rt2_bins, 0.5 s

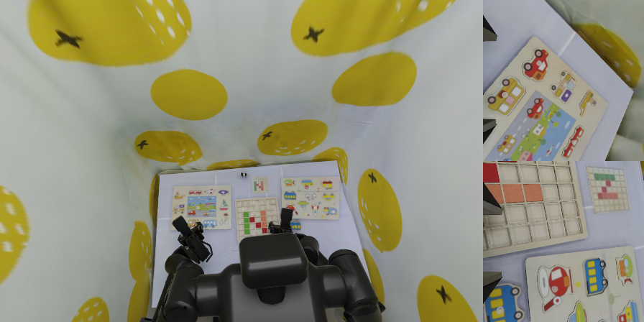R 239 -113 57, 48 -5 -87, -19 -98 -5, 59. L 239 306 91, 47 33 -82, 58 -82 0, 79. Camera 51 57 1249, 41 -1 -91, -7 -100 -2

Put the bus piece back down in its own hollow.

0 131 68 129 114 110 84 111 128 128 128 128 128 128 63
